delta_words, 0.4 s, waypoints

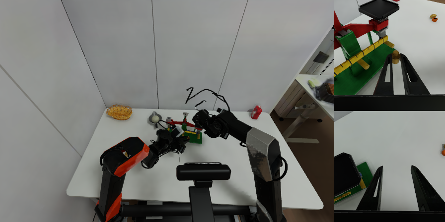R 264 603 462, 44 68 58, 80 -1 -60, 40. L 103 659 442, 83 25 50, 52 0 -86, 13. Camera 773, 0 71 70, 100 1 0

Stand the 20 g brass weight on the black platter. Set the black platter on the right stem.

R right 116 down 67 near 46 tipaway 7 cw 25 tipright 11 close 1 L right 40 up 56 away 40 tipnear 1 ccw 10 close 13
